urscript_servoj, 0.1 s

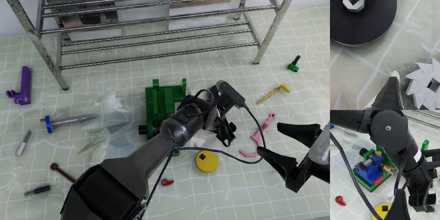R joints 0 47 -27 72 38 -85, 242 -174 223, 71 56 -43, 62 -78 2, 60. L joints -45 135 -109 -12 38 20, 383 -140 24, 24 -44 -86, -87 -50 1, 63. Camera 92 59 676, 47 -7 -88, -14 -99 0
servoj([-0.0005, 0.8131, -0.4787, 1.2487, 0.6560, -1.4865]) # right
rq_move(104) # right
servoj([-0.7920, 2.3506, -1.9068, -0.2111, 0.6575, 0.3445]) # left
rq_move(96) # left

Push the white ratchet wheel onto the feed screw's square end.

servoj([-0.7922, 2.3574, -1.9148, -0.1990, 0.6635, 0.3363]) # left
rq_move(94) # left
